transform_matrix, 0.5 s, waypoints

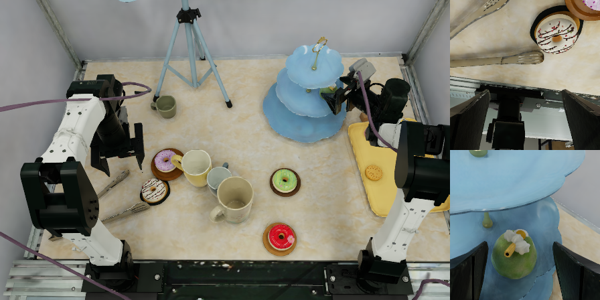R 508 -263 145, 79 61 -10, 62 -77 15, 70. L 249 308 145, -5 0 -100, 22 -98 -1, 79. Camera -172 9 979, 49 4 -87, 1 -100 -4
right matrix: -0.019 0.617 0.787 0.508 0.179 -0.772 0.610 -0.263 0.984 0.153 -0.095 0.145; gripper: 0.070
left matrix: 0.974 0.218 -0.054 0.249 0.219 -0.976 0.002 0.308 -0.052 -0.014 -0.999 0.145; gripper: 0.079

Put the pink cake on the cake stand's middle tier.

right matrix: -0.024 0.621 0.784 0.472 0.179 -0.769 0.614 -0.278 0.984 0.155 -0.093 0.152; gripper: 0.071
left matrix: 0.974 0.219 -0.052 0.249 0.220 -0.976 0.002 0.308 -0.050 -0.014 -0.999 0.145; gripper: 0.080
